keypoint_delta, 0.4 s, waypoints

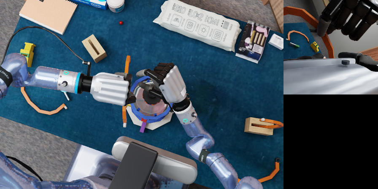R -4 965 208, -96 23 13, -13 -85 51, 28, tips -23 82 133, -28 128 133, -29 84 76, -47 87 73, -63 88 64. L -51 974 173, 27 96 1, 90 -25 -37, 12, tips 31 93 129, 37 124 129, 36 85 76, 53 87 71, 71 91 66. Camera 1363, 0 99 17, 100 0 0

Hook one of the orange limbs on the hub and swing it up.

R507523493495482504501490500t500500500i500500500 L510503492494500489514496479t500499500i500500500
